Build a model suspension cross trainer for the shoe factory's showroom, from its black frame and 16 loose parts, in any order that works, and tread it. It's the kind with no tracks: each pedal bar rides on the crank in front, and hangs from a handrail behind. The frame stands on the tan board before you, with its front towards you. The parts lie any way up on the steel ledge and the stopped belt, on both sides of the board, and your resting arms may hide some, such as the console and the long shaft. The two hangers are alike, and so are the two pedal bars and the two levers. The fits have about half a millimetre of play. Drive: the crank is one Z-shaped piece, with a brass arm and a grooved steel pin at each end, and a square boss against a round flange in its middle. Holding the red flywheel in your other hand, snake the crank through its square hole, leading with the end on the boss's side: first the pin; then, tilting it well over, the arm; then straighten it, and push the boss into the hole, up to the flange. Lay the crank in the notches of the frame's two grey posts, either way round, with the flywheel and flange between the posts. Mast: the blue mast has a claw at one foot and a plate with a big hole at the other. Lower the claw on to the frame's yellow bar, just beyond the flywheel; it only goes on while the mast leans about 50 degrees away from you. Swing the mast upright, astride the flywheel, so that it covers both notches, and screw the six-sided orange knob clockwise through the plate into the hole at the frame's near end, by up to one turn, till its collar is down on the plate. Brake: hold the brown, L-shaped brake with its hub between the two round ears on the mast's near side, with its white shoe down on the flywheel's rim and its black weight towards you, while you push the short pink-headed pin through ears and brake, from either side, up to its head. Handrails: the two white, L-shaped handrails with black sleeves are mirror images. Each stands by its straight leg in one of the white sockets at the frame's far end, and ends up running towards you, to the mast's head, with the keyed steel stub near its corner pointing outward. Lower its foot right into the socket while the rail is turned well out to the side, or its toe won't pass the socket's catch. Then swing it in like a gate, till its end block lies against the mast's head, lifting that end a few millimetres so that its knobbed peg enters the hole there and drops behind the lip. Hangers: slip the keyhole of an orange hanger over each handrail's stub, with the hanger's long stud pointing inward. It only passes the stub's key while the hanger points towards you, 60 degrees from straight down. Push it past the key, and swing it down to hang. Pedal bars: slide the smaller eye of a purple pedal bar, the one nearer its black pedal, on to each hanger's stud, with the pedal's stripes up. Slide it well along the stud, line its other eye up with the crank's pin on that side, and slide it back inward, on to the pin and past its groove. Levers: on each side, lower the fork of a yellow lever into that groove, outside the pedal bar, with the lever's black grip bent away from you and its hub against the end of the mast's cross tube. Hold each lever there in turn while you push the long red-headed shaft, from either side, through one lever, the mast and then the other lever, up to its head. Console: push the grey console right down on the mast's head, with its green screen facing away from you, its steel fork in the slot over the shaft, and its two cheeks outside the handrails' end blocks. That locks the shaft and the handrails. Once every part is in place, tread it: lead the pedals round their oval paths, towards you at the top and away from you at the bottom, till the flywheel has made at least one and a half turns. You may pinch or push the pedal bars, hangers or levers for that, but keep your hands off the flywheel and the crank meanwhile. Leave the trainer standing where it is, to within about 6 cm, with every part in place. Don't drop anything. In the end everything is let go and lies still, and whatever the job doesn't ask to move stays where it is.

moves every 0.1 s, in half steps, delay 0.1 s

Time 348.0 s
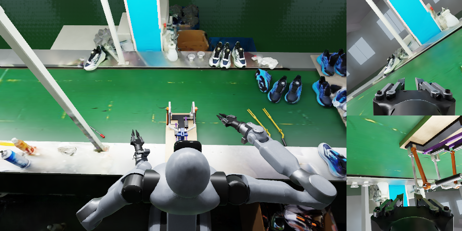C557 R566768425449540576415484450023e644714288 L420789413464513592578558522024e391767272

R535512490505530522500 L434502516495470476500
R535514490505530522500 L431504515495470478500
R537514491505530522500 L429504513495468478500
R533518490503530522500 L427514513493468479500
